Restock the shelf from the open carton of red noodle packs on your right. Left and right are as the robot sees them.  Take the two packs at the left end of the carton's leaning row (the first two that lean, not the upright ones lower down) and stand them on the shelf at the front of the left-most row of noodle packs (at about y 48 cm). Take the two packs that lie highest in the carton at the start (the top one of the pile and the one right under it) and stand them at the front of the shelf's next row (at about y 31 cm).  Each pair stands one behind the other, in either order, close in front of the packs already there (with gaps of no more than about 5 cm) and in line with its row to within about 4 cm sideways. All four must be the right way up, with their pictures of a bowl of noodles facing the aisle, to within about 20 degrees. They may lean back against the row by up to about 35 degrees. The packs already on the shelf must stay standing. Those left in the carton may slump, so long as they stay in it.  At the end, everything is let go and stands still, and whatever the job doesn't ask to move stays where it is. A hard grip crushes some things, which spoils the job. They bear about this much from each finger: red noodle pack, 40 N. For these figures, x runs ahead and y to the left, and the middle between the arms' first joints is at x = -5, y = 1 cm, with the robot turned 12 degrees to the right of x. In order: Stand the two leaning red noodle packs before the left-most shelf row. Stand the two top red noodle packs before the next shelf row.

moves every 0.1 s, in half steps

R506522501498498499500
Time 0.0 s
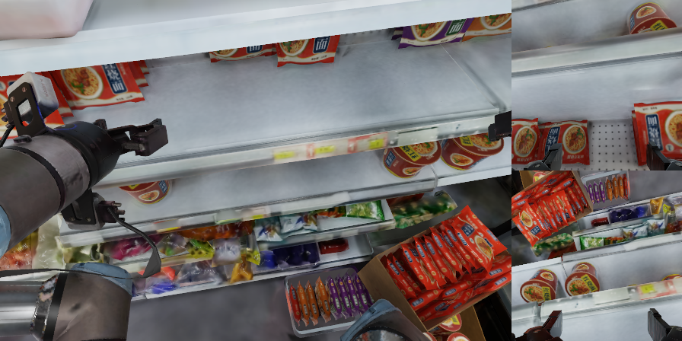C557 R595586322501587549400499504088 L448585329504554584400501504087

R515542501
R532592504495494497500
R549634506492490494500
R562676506490488493500
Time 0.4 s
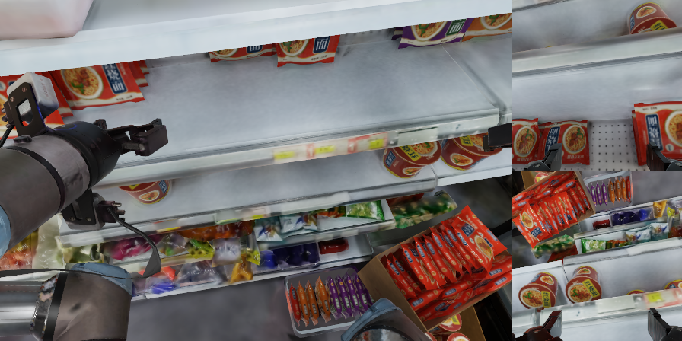C557 R599595322501588547400500501088 L448585329504554584400501504087

R571704506487486491500
R578722508487484491500
R579732508487484491500
R580736507485484490500
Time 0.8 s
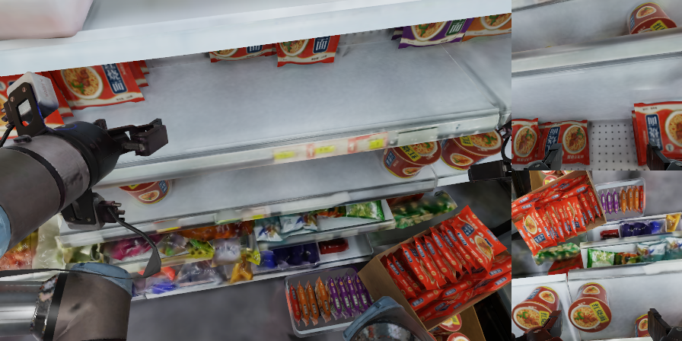C557 R608621323502590543400504495088 L448585329504554584400501504087

R580738507485484490500
R579738506485482490500
R579738506485482490500
R579738506487482491500
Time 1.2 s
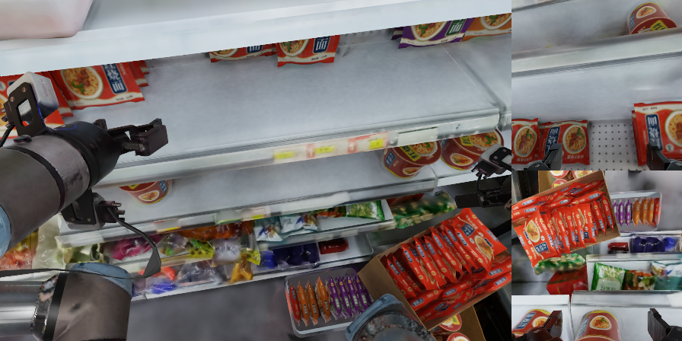C557 R617646325503592538401507489088 L448585329504554584400501504087

R580738504487484491500
R580738504487484491500
R580740504485484490500
R578740503485484490500
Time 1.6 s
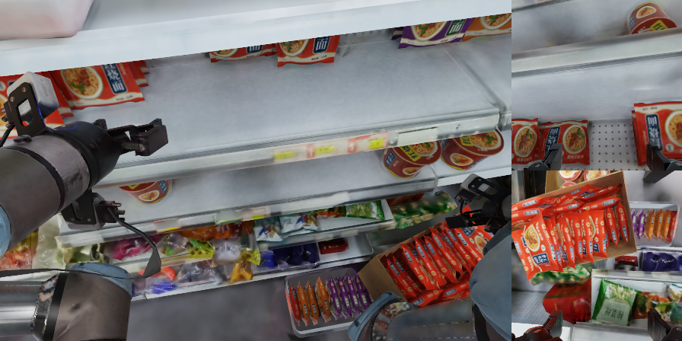C557 R627674326504594533402510481088 L448585329504554584400501504087

R575740504486484488500
R568742500491484484500
R563742497494484481500
R550734491503484474500
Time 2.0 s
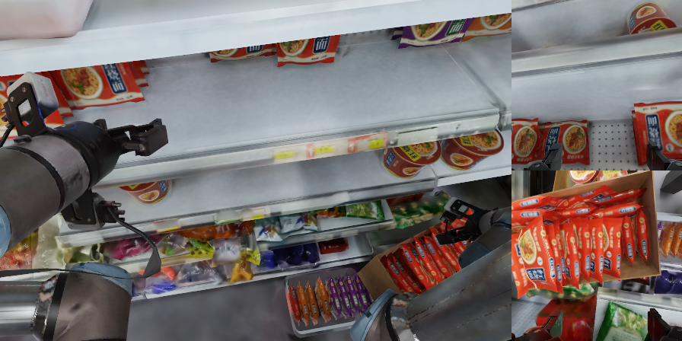C557 R637706327508596529405516473088 L448585329504554584400501504087

R535724485509486471500
R519706478516488466500
R503688472523488462500
R490668468527490458500
